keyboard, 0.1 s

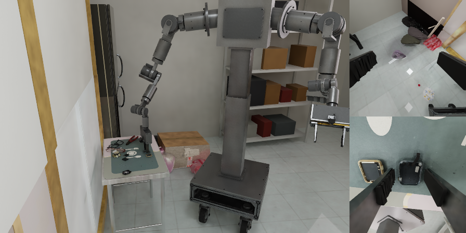R -210 903 1759, 0 100 0, -36 0 93, 46. L 668 493 1037, -30 69 -65, -90 1 43, 96. Base. Camera 930, 0 34 94, 100 0 0

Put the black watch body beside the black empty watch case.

R> r6 z6
